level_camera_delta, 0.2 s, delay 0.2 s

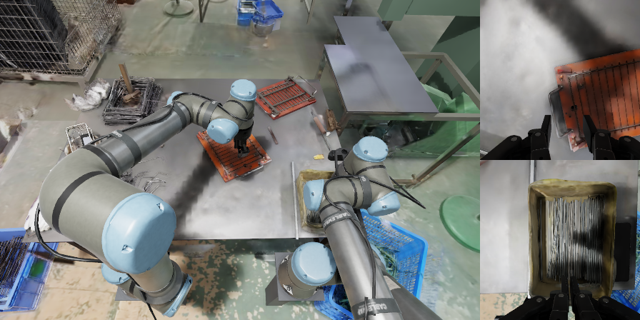R 347 811 410, 0 100 10, 100 0 -1, 6. L 12 783 582, -5 100 4, -30 -5 95, 42. Camera 980, 2 82 57, 100 -2 0

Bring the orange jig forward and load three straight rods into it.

R509544479494501500501 L561590507496478494499
